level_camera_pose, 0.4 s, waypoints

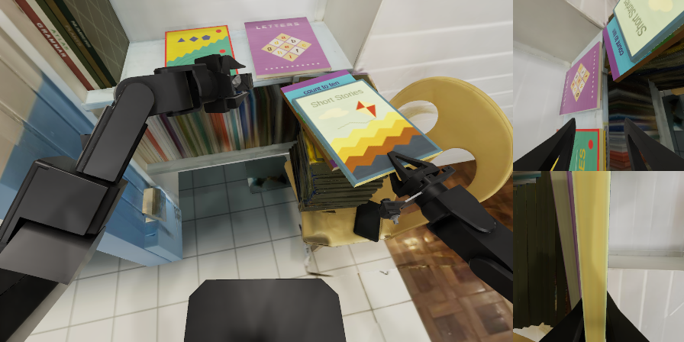R 283 405 262, -41 11 91, -3 -99 10, 13. L -34 332 416, 65 39 65, 13 79 -60, 50. Base. Camera 445, -1 87 50, 100 1 0
R571601315459511591497401510013 L492583354565539565513579440050 B500500500

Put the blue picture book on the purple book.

R566589329464526590490404524000 L492583354564540566512579440050
